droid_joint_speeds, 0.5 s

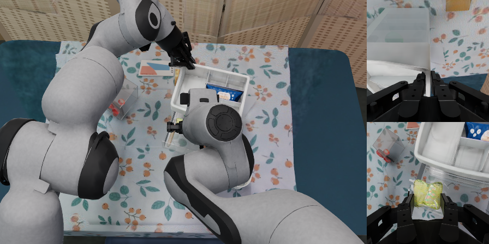R joints 36 -18 -12 -153 -1 159 -26, 448 -37 269, 35 22 -91, 14 -97 -19, 41. L joints -18 36 6 -79 -40 111 -121, 679 -32 252, -10 -54 -84, 98 -19 0, 8. Camera 59 -50 1142, 42 2 -91, 8 -100 1

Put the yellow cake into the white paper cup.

[0.10, -0.38, -0.41, -0.22, 0.44, -0.09, -0.12, 0.99, 0.00, 0.00, 0.00, 0.00, 0.00, 0.00, 0.00, 0.99]
